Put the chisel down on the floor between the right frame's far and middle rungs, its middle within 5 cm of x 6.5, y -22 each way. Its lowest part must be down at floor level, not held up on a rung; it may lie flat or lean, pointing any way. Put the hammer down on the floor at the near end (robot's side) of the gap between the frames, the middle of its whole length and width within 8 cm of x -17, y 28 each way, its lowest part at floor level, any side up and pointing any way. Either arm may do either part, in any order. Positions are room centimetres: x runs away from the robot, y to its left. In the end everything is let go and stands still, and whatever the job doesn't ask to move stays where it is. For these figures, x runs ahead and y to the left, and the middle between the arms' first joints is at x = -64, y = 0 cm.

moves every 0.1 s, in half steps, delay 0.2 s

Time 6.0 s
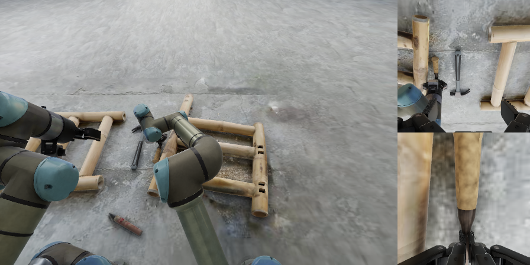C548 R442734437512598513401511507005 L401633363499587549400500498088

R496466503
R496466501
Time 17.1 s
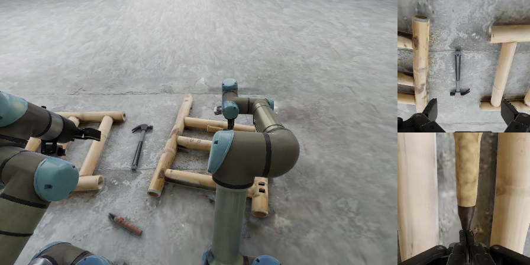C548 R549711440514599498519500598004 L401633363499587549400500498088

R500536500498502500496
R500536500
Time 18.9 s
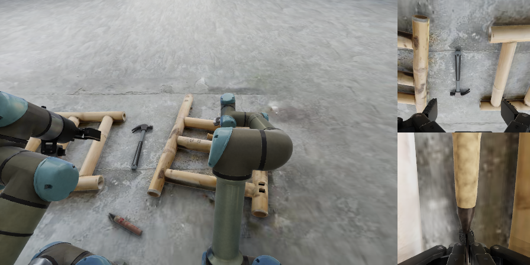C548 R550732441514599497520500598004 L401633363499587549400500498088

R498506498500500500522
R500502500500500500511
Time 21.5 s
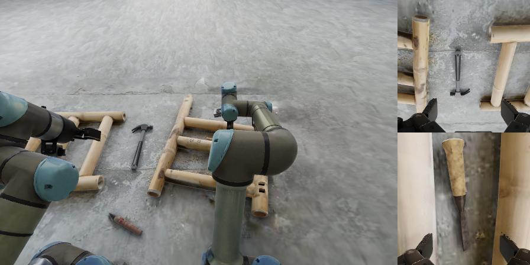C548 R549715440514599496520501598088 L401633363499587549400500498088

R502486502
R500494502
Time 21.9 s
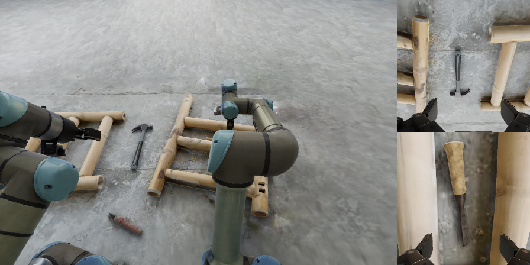C548 R549712440514599497520501598088 L401633363499587549400500498088

R500494502
R500494502
R500496502
R500496502
R500496500
R500496500
R500496500
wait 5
L501502506
L505506523496500501500
L512512550492500501500
L520522577488502500500
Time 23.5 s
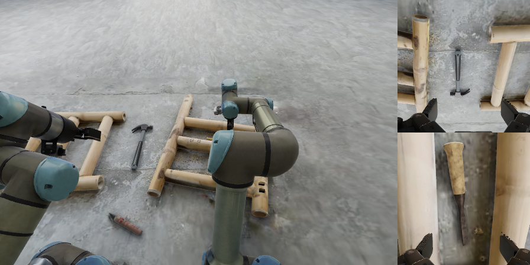C548 R549711440514599497520500598088 L401633363499587549400500498088

L525534600486502502500
L527552620482502502500
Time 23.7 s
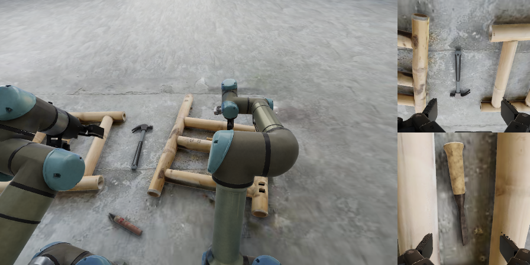C548 R549711440514599497520500598088 L402634368498589546400499498088

L527570639480500501500
L525594650478502501500
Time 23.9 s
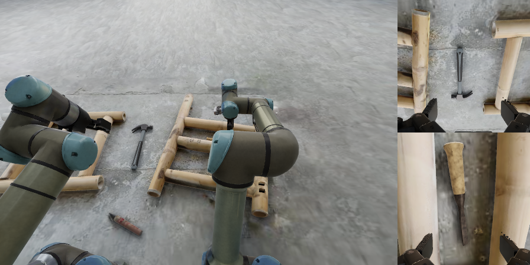C548 R549711440514599497520500598088 L404638378498591542400498499088

L524616656476502501500
L520638656474502501500
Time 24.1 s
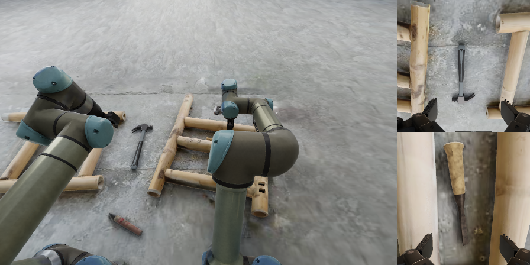C548 R549711440514599497520500598088 L407645391498594535400498499088

L515658651474500499500
L508674640476500499500
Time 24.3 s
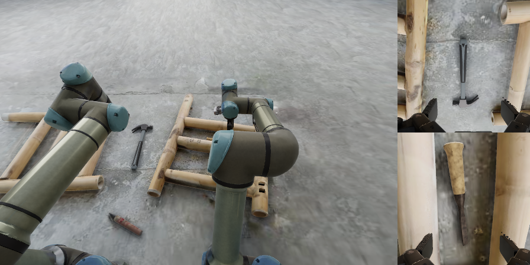C548 R549711440514599497520500598088 L409656405498596528400498500088

L502686625478500499500
L498688609478500499500
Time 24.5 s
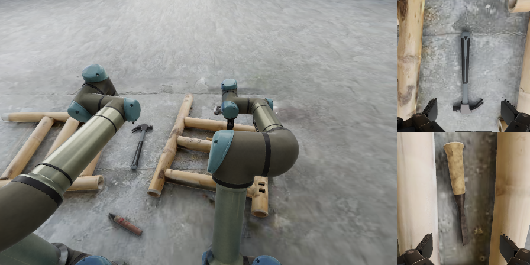C548 R549711440514599497520500598088 L410670419498598520400498500088

L496682590480500497500
L493668572482500498500
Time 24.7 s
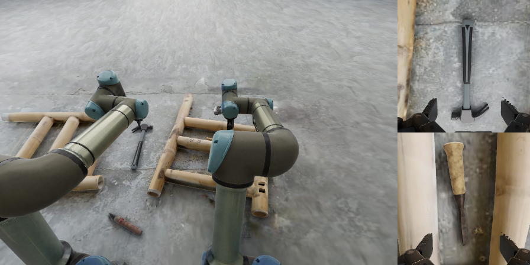C548 R549711440514599497520500598088 L410687430498599513400498501088

L493644552486500498500
L494612533488500498500
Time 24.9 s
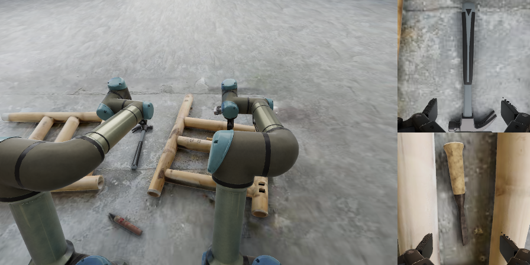C548 R549711440514599497520500598088 L410704438499600506400499501088

L495568520492500499500
L497530508
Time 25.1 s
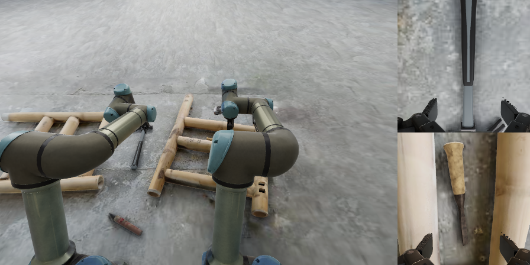C548 R549711440514599497520500598088 L409717442499600502400499501088

L500508502
hold
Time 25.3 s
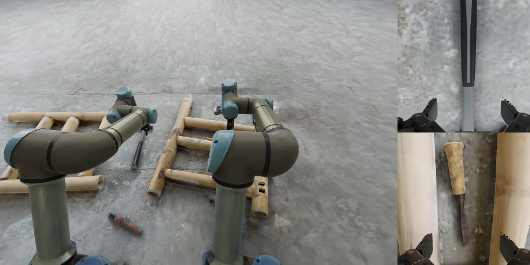C548 R549711440514599497520500598088 L409722444500600500400500501088

hold
hold
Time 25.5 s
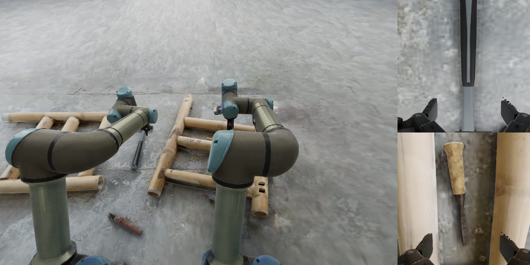C548 R549711440514599497520500598088 L409723444500600499400500501088

L500512502500500500468
L498524504500500500468
L498532504500500500470
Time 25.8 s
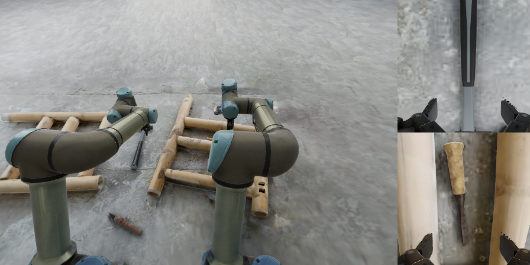C548 R549711440514599497520500598088 L409723444500600499400500501087

L498532502500500500486
L498530500
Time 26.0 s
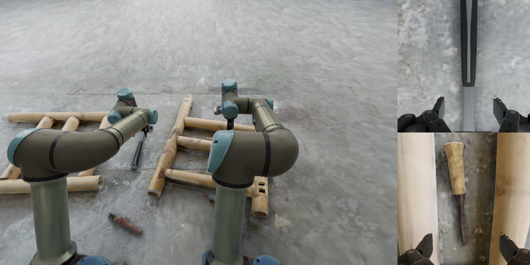C548 R549711440514599497520500598088 L409725445500600500400500501063

L498530500
L498520500
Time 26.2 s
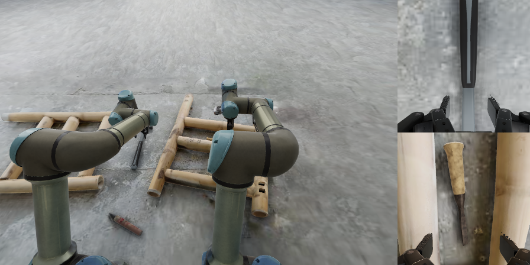C548 R549711440514599497520500598088 L409728445500600500400500501056

L500518500
L500520500
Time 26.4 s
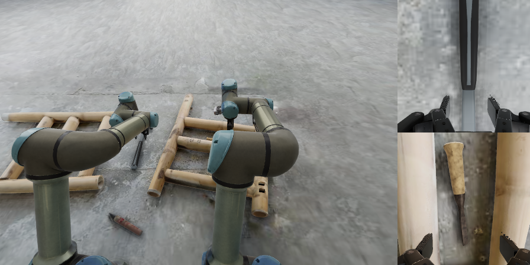C548 R549711440514599497520500598088 L409730445500600500400500501056

L500518500
L498512500
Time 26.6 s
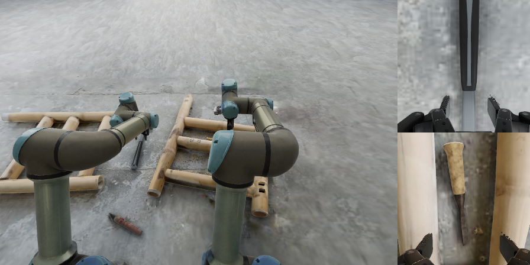C548 R549711440514599497520500598088 L409732445500600500400500501056

L498508500
L500508500500500500460
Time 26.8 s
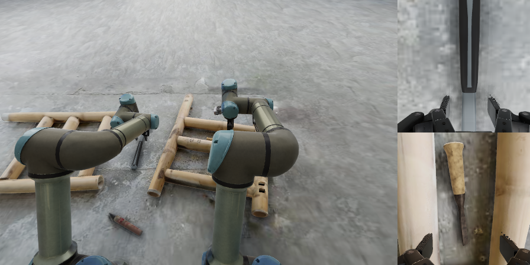C548 R549711440514599497520500598088 L409733445500600500400500501056

L500504500500500500460
L500502498500500500460
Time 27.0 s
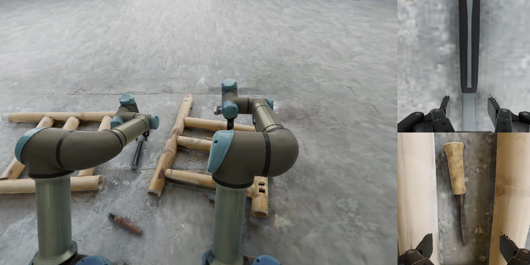C548 R549711440514599497520500598088 L409734445500600500400500501055

L500502498500500500462
L500502498500500500471
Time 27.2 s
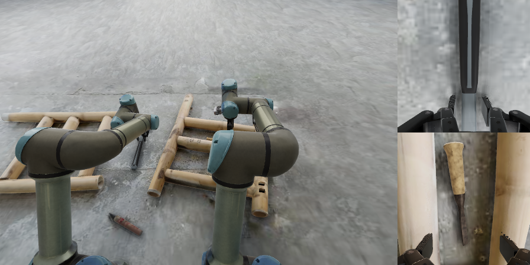C548 R549711440514599497520500598088 L409734445500600500400500501034

L500502498500500500471
L500502498500500500471
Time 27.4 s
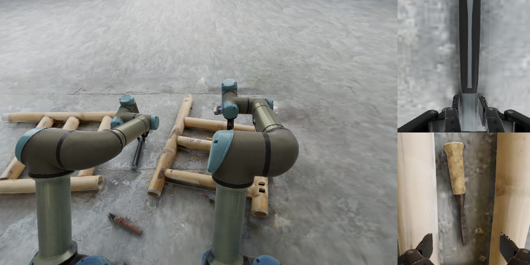C548 R549711440514599497520500598088 L409734445500600500400500501029

L500502498
L500502498
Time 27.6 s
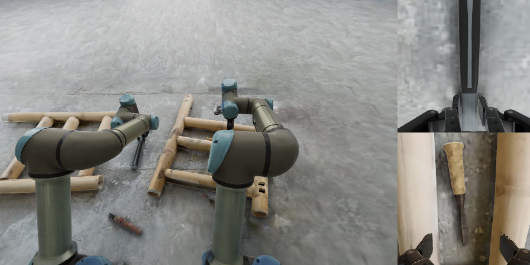C548 R549711440514599497520500598088 L409734445500600500400500501029

L500502498
L500502498
L500492498
L500484498
L500474498
L499468504
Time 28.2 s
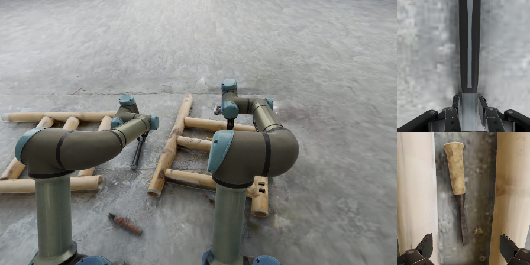C548 R549711440514599497520500598088 L409734445500600500400500501029

L499466504
L499468504
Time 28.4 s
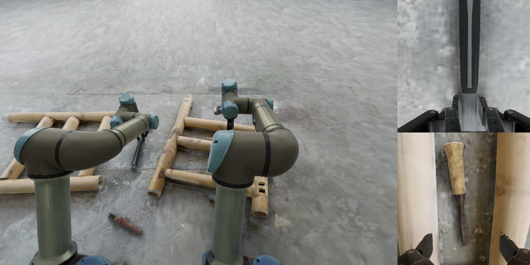C548 R549711440514599497520500598088 L409733444500600499400500501029

L499466504
L499468504
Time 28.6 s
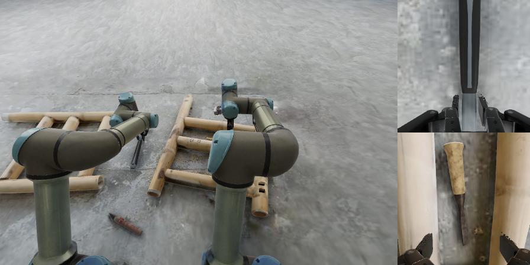C548 R549711440514599497520500598088 L409730444500600499400500501029

L499476504
L500486502
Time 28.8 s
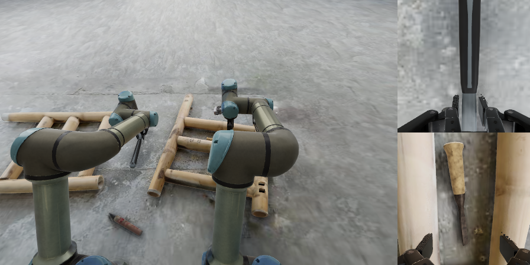C548 R549711440514599497520500598088 L409728445500600499400500501029

L500492502
L500492502
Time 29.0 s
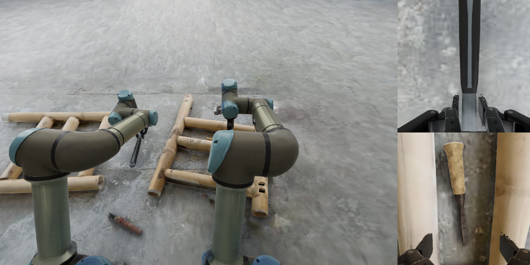C548 R549711440514599497520500598088 L409727445500600499400500501029

L500492502
L500492502
L500492502
L500494502
L500496502
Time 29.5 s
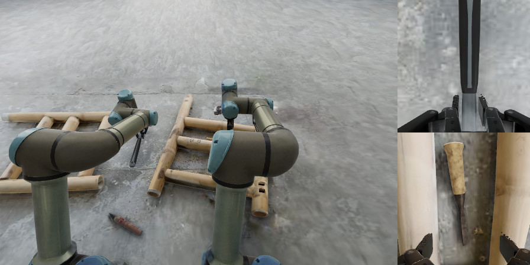C548 R549711440514599497520500598088 L409726445500600499400500501029

hold
hold
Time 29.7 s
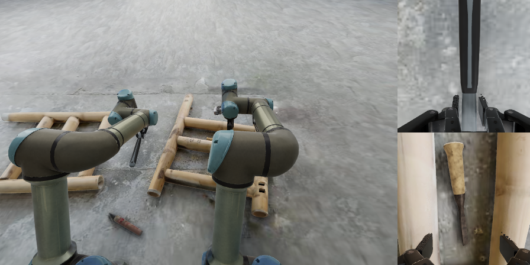C548 R549711440514599497520500598088 L409726445500600500400500501029

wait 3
L503498492
L511496465
L522498424
L533500387
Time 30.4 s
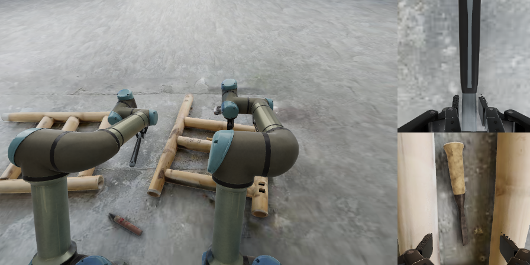C548 R549711440514599497520500598088 L409726444500600500400500501029

L532504361
L528506346
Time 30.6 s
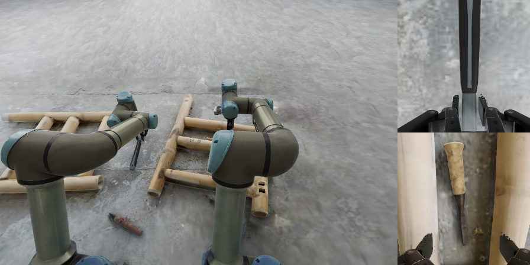C548 R549711440514599497520500598088 L411725436500600500400500501029

L522512342
L517514353
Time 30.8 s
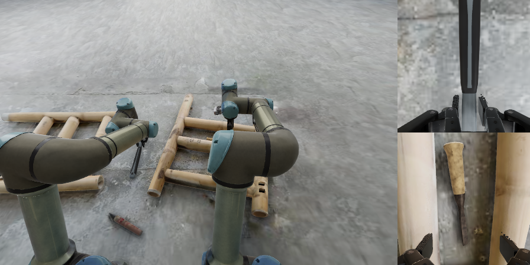C548 R549711440514599497520500598088 L414726423500600500400500501029

L510516378
L504510420
